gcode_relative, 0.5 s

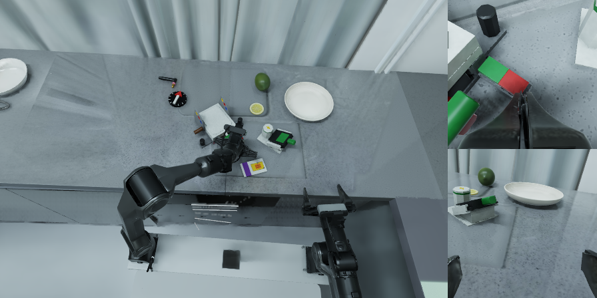R 182 -276 72, 98 10 -15, 12 -98 14, 99. L 369 -9 20, 68 -25 -69, -33 -94 2, 0. Camera -115 28 873, 47 2 -88, 6 -100 1

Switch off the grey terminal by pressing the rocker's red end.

T2 G91 G1 X-0.1 Y-0.5 Z0.4 A0.0 B0.1 C0.0 S0.0
